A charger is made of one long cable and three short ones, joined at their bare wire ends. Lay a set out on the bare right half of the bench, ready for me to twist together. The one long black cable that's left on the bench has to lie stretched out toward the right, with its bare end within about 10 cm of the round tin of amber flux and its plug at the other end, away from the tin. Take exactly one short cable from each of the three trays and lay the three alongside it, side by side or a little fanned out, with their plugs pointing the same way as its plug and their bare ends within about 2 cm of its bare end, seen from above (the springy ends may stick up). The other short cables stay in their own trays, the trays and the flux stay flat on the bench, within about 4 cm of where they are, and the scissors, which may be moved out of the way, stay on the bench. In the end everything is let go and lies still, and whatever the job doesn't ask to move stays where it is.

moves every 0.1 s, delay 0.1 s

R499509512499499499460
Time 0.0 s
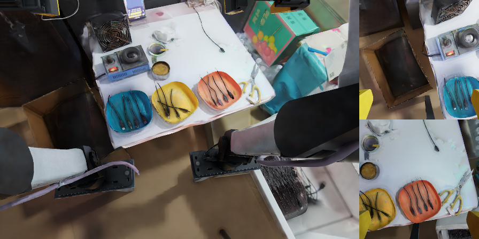C566 R545563347491589545599502516094 L429562330493588546599500515094

R498518523498498499460
R498527533496497498460
R497524524496497499465
R496522524497496498477
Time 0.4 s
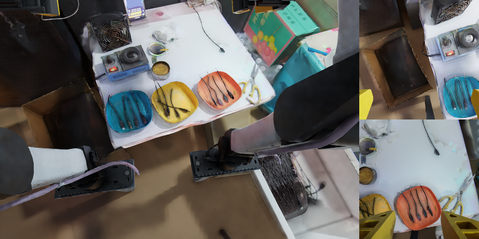C566 R545567353491590543599502516044 L429562330493588546599500515094

R495522527498495498493
R495527533497494497500
R496523524497495498500
R496521524497496497500
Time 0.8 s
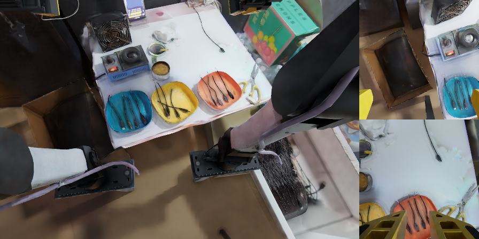C566 R544577363490592539598503519021 L429562330493588546599500515094

R496520528498495497500
R495525535498495497500
R496516529500495497500
R496512529501495498500
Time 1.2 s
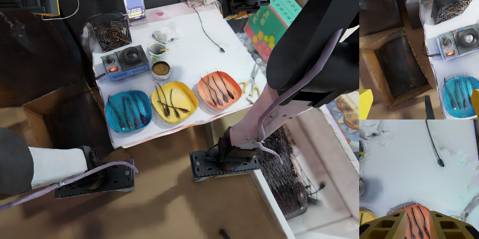C566 R543586371490594533597503522021 L429562330493588546599500515094

R496511533502495498500
R495517539501494497500
R495516529500495498500
R495515530500495498500
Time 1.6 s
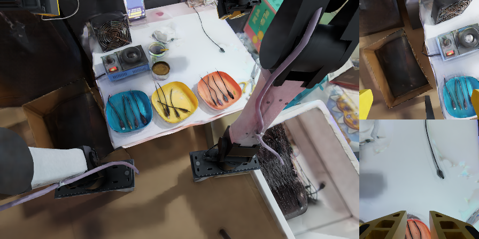C566 R542593380490595530597502526021 L429562330493588546599500515094

R495514534501495498500
R494518539501494498500
R494516529500495498500
R494516530500495498500
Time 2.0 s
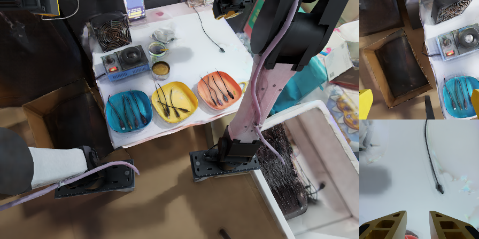C566 R541600389490596527596502529021 L429562330493588546599500515094

R494515534501494498500
R494521537500494497500
R494519526498495498500
R494521524498495498500
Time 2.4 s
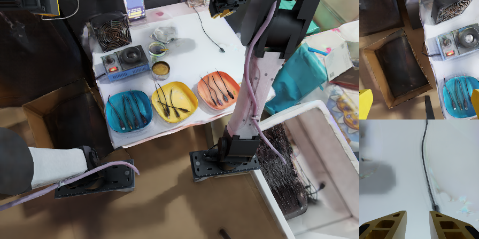C566 R540607400490596526595502532021 L429562330493588546599500515094

R494520527499494498500
R494523530499494498500
R494523524498494498500
R495522516499495498500
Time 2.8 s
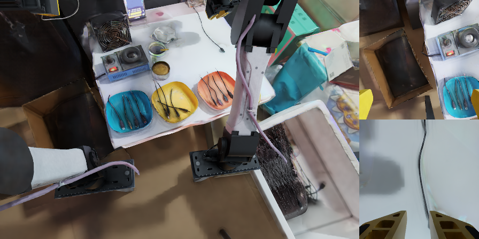C566 R540613407490597522594502535021 L429562330493588546599500515094

R495517511501496499500
R495514507501496499500
R495515507501497499500
R495518504499497499500
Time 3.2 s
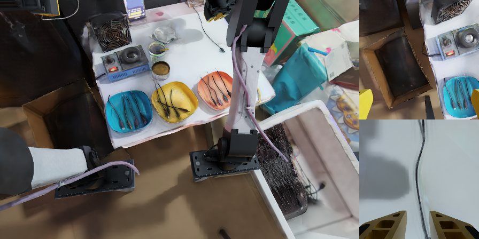C566 R539618411490597522593501538021 L429562330493588546599500515094

R496521503497497499500
R495521502497497499500
R495517504499497499500
R496511504500497499500
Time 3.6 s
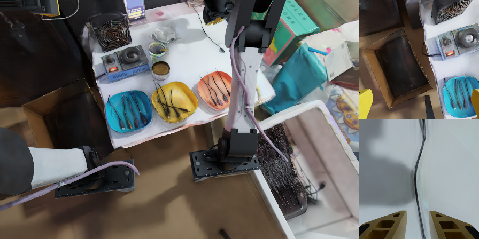C566 R539624411490598519592502538021 L429562330493588546599500515094

R496508505501497499500
R495508504
R496507504
R496507503
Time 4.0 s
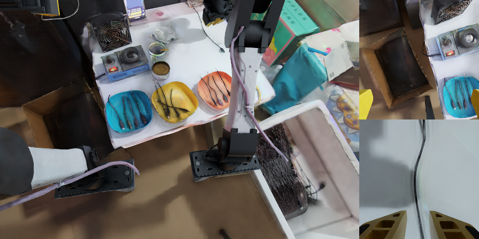C566 R539624412490598519592502539021 L429562330493588546599500515094

R496507503
R496507503
R496506501
R497503501
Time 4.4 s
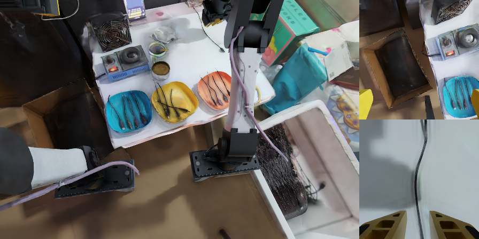C566 R538626412490598519592502540021 L429562330493588546599500515094

hold
hold
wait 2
R500508500500499500500
R500516500501497501500
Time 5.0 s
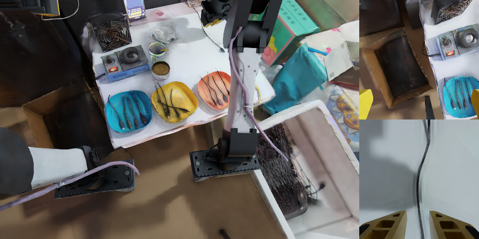C566 R538626413490597520591501541021 L429562330493588546599500515094

R500521497501496501500
R500515495501496501500
R501502496502497501500
R501493498503498502500
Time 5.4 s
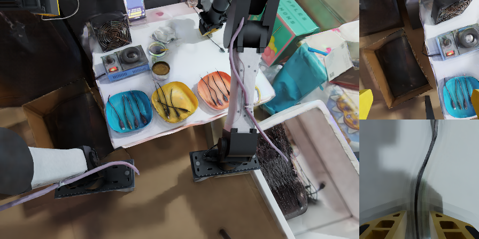C566 R538636413490597520590500544021 L429562330493588546599500515094

R501496498
R501498498
R501501498
R501504497
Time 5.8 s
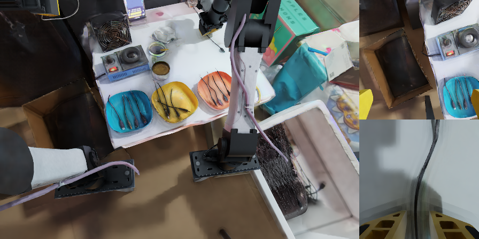C566 R538636413490597522589499546021 L429562330493588546599500515094

R501507496
R501508495
R501508494
R502508494497501502500
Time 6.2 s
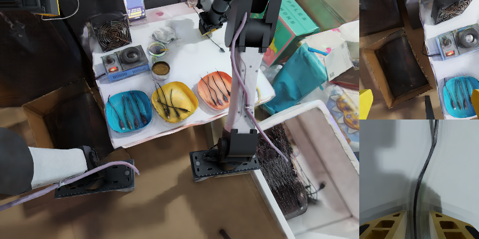C566 R538636414489596524589498546021 L429562330493588546599500515094

R502508494497501502500
R502508494497501502500
R502508494497501502500
R501508494497501502500
R501508494497501502500
R502508494497501502500
R501506496497501502500
R500503498497501502500
R501503499497501502479
R501503499498501502479
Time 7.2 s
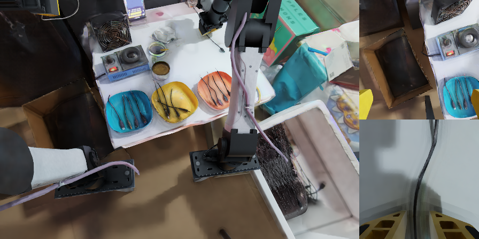C566 R538636414489597524589499546013 L429562330493588546599500515094

R501503499498501501495
R501503498
R501503498
R501503498
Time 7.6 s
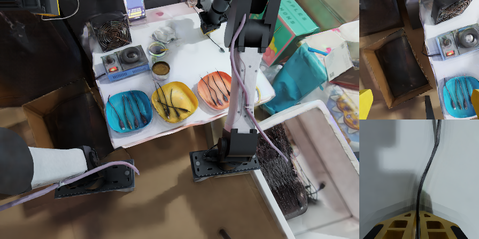C566 R537636414489597523589499546002 L429562330493588546599500515094

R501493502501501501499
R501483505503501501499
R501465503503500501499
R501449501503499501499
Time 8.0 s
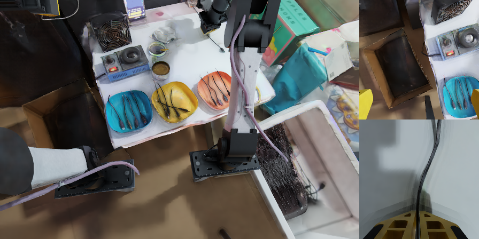C566 R537635413489597522589500546002 L429562330493588546599500515094

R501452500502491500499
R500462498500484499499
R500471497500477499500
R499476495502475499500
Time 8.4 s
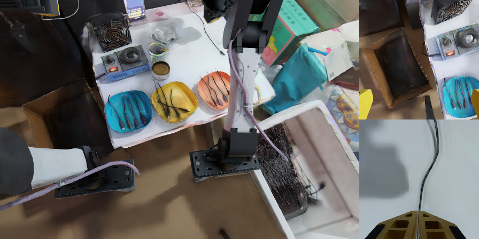C566 R538621411489598518584500554000 L429562330493588546599500515094

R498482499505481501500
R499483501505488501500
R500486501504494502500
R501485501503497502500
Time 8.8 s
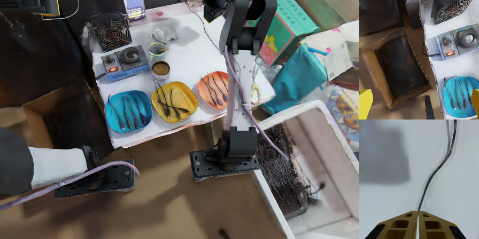C566 R537620410487598515574500567000 L429562330493588546599500515094

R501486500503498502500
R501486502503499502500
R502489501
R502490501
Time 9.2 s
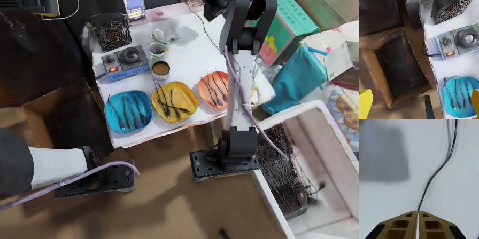C566 R537618410486598516572499569000 L429562330493588546599500515094

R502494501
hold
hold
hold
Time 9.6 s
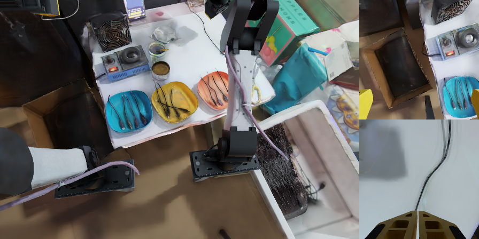C566 R537616411485597518572499569000 L429562330493588546599500515094

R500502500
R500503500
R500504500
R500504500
